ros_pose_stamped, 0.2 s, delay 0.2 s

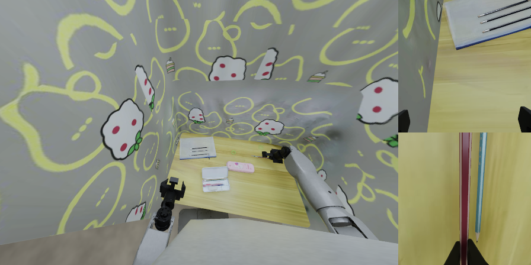R 498 -532 64, 20 -5 -98, 97 -16 21, 6. L 309 194 193, 80 -6 -59, -18 -97 -15, 89. Base. Camera 160 62 910, 58 -2 -82, -2 -100 1
right_pose: {position: {x: 0.4985, y: -0.5317, z: 0.0641}, orientation: {x: 0.758, y: 0.644, z: 0.062, w: 0.084}}
right_gripper: {position: 0.0058}
left_pose: {position: {x: 0.3090, y: 0.1942, z: 0.1928}, orientation: {x: -0.884, y: 0.116, z: -0.451, w: 0.028}}
left_gripper: {position: 0.0890}
base: {forward: 0.0000, left: 0.0000, turn_left: 0.000}

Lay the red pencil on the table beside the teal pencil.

right_pose: {position: {x: 0.4943, y: -0.5214, z: 0.0226}, orientation: {x: 0.757, y: 0.646, z: 0.062, w: 0.075}}
right_gripper: {position: 0.0007}
left_pose: {position: {x: 0.3091, y: 0.1943, z: 0.1928}, orientation: {x: -0.884, y: 0.115, z: -0.452, w: 0.028}}
base: {forward: -0.0001, left: -0.0001, turn_left: 0.000}
